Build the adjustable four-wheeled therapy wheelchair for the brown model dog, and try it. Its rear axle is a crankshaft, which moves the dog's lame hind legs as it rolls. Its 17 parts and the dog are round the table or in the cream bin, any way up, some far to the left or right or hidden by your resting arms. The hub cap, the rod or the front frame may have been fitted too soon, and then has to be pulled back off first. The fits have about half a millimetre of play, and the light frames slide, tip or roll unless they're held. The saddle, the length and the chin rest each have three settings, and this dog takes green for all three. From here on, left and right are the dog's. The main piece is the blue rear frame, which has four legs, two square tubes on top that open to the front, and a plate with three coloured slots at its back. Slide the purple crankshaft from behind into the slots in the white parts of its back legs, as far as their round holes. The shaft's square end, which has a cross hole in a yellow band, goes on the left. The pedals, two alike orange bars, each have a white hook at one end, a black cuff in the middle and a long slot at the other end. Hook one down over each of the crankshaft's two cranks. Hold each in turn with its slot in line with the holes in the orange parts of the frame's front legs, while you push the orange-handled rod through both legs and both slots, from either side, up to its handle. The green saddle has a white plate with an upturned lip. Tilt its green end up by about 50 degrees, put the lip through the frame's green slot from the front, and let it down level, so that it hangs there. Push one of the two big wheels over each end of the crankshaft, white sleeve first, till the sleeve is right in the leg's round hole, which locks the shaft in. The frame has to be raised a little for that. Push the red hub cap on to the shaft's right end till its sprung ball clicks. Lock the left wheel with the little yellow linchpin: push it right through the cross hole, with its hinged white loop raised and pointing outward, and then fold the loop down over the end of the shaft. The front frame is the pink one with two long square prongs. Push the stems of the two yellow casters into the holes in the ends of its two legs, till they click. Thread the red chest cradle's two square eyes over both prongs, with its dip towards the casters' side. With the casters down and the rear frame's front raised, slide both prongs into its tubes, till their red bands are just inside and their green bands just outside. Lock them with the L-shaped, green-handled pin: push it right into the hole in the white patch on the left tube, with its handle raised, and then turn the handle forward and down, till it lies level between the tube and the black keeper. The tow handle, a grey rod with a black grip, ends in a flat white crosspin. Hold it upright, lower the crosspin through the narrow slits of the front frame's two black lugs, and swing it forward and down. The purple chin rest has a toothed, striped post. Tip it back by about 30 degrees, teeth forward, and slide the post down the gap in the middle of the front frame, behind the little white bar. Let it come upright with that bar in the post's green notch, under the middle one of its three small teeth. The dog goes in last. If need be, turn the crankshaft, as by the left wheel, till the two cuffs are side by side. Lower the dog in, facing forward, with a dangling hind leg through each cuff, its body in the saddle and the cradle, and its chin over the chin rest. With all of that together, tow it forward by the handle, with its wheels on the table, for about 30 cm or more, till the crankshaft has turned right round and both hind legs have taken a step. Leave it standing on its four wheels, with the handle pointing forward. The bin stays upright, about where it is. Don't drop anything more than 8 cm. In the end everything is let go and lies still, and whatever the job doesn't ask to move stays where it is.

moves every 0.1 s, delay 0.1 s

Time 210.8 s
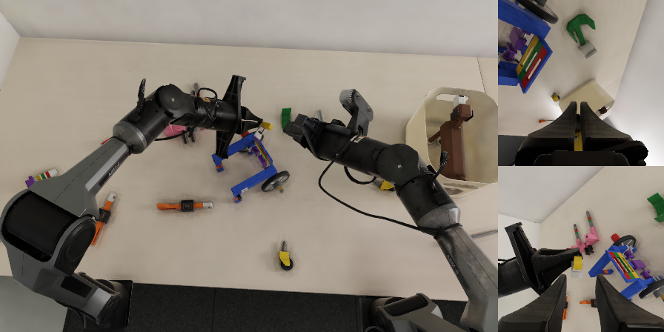C568 R516656332434553554557582488027 L506665342572565523520448583003

R487503507498500503500 L503487502503500498497
R492502504 L503487501503500498497
R495500501 L502489501
R495500500 L501493501
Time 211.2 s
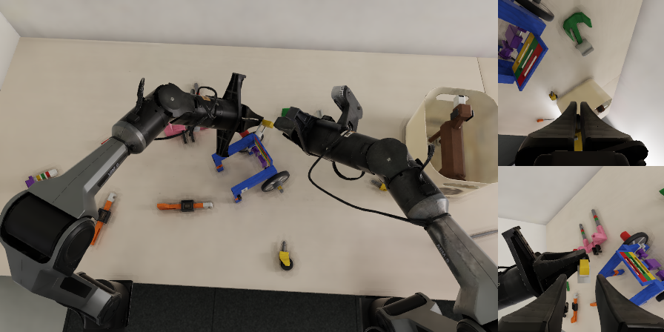C568 R513657334434552554554583487027 L506663342573564524520446582003

R496500500 L501497501
R496500500 L500499500
R496500500
R497500500
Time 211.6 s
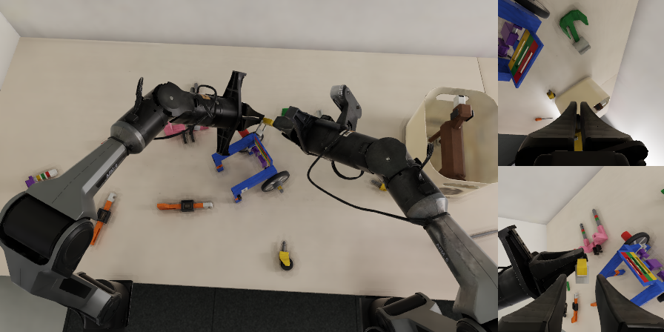C568 R513657334433552553554583487027 L506662342573563525520445581003

hold
hold
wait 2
R496504503
R491508506500499500500
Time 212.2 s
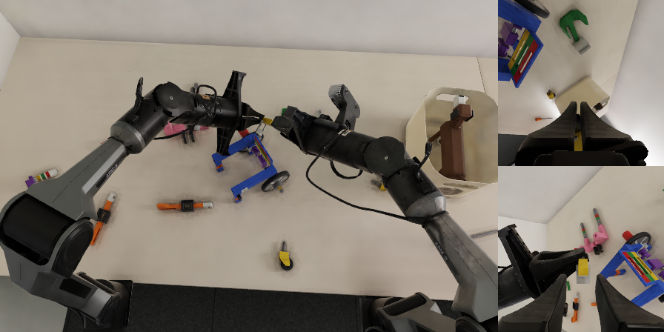C568 R512657334433552553554583487027 L506662342573563525520445581003

R487511510501498500500
R486511513
R489508511502498500500
R492506509
